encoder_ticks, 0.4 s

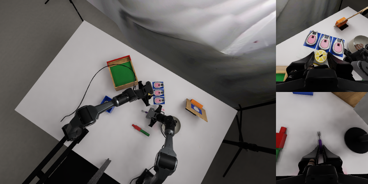R joints 14 127 -79 47 48 -113, 382 -68 18, -4 56 -83, 100 8 0, 9. L joints -23 126 -101 -12 33 17, 488 5 147, 50 -40 -77, -63 -78 -1, 39. Camera 276 -30 1187, 16 10 -98, 54 -84 0
2204,3488,1149,2588,2596,759,9,1792,3478,895,1915,2429,2243,39

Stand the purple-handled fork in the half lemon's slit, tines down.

2204,3482,1158,2590,2594,755,0,1791,3473,889,1919,2440,2237,51
